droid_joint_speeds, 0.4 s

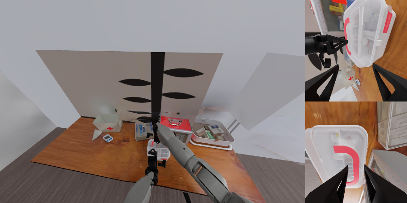R joints -32 -4 42 58 63 -36 81, 617 12 164, 1 -2 -100, 100 -6 1, 41. L joints -8 20 -38 -99 -72 36 18, 481 57 182, 85 -4 -52, -52 2 -85, 89. Torso joints -150. Base. Camera 151 59 974, 81 0 -58, 1 -100 0

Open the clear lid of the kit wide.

[0.00, 0.02, -0.01, -0.04, -0.03, 0.02, -0.02, 1.00, -0.02, -0.05, 0.07, 0.03, -0.07, -0.07, 0.03, 0.01, 0.000, 0.000, 0.000, 0.000]
